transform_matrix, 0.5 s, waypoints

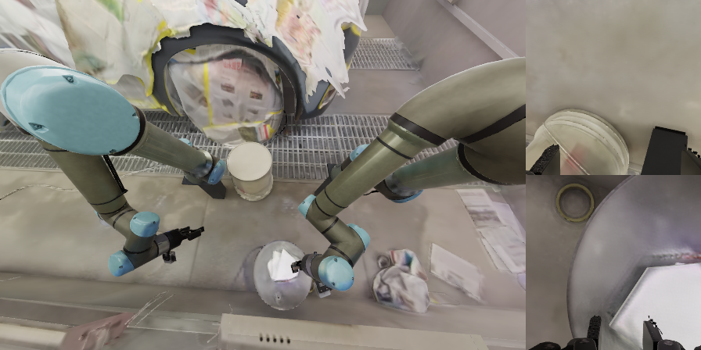R -415 -150 388, -3 10 -99, -30 95 11, 34. L -297 366 363, 43 -30 -85, 1 94 -33, 88. Camera -352 5 1147, 43 4 -90, 5 -100 -2
right matrix: -0.954 -0.297 -0.032 -0.415 -0.299 0.949 0.102 -0.150 0.000 0.107 -0.994 0.388; gripper: 0.034
left matrix: -0.904 0.015 0.427 -0.297 -0.128 0.944 -0.303 0.366 -0.407 -0.328 -0.852 0.363; gripper: 0.088

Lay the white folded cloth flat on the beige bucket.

right matrix: -0.955 -0.296 -0.031 -0.413 -0.297 0.949 0.101 -0.149 -0.001 0.106 -0.994 0.367; gripper: 0.033
left matrix: -0.904 0.016 0.427 -0.297 -0.127 0.944 -0.305 0.366 -0.408 -0.330 -0.851 0.363
